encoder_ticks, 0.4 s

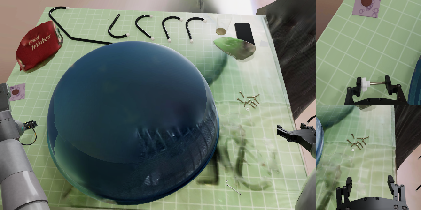R joints -8 17 0 -126 26 60 -7, 468 -208 127, 81 14 -57, 16 -99 -1, 70. L joints -29 48 -4 -48 -30 55 -8, 467 696 28, 48 31 -82, 50 -87 -3, 48. Camera 17 187 858, 57 4 -82, 6 -100 0
1957,2247,2045,620,2340,2736,1966,70,1721,2592,2006,1506,1706,2670,1960,48

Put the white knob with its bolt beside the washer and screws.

1957,2247,2045,620,2340,2736,1966,70,1749,2617,1972,1436,1688,2704,1959,41
